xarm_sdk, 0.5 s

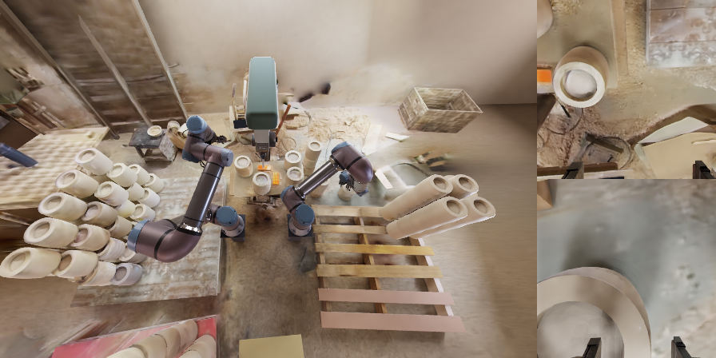R 401 -711 137, 0 0 -100, 26 97 0, 60. L 382 298 750, 48 2 -88, -1 100 2, 88. Camera -340 -8 1534, 51 -1 -86, -1 -100 0
right.set_servo_cartesian([400.9, -711.0, 137.1, -180.0, 0.1, 165.1])
right.set_gripper_position(585)
left.set_servo_cartesian([382.2, 298.0, 750.0, 178.6, 28.9, 179.8])
left.set_gripper_position(850)

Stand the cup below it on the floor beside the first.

right.set_servo_cartesian([400.9, -710.2, 162.8, -180.1, 0.0, 165.1])
right.set_gripper_position(582)
